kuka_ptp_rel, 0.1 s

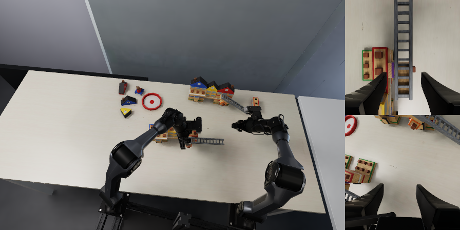R joints -5 100 -68 41 52 -46, 395 -264 163, 41 43 -80, 28 -90 -34, 56. L joints -41 107 -93 -21 67 58, 307 -14 139, 1 -34 -94, -100 -5 1, 55. Camera -120 43 1056, 51 3 -86, 10 -99 3

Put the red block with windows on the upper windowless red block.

R: PTP_REL {A1 -0.08, A2 1.95, A3 -2.58, A4 -1.68, A5 -0.25, A6 1.75}
L: GRIP(55.1)
